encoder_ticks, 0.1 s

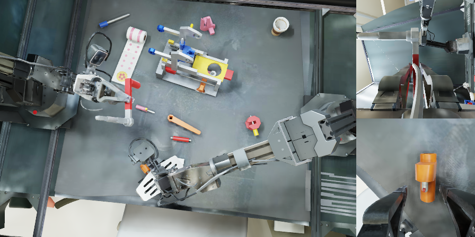R joints 23 44 -25 -11 51 76, -226 99 19, -1 37 -93, 70 -66 -27, 47. L joints 7 -17 79 16 -81 -86, -32 158 250, -17 -94 29, 14 -32 -94, 9. Camera -196 22 919, 19 1 -98, 9 -100 1
2315,2546,1760,1917,2625,2913,47,2127,1859,2952,2235,1123,1071,9

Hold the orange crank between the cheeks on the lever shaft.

2314,2543,1756,1918,2632,2914,47,2128,1859,2956,2238,1127,1071,0
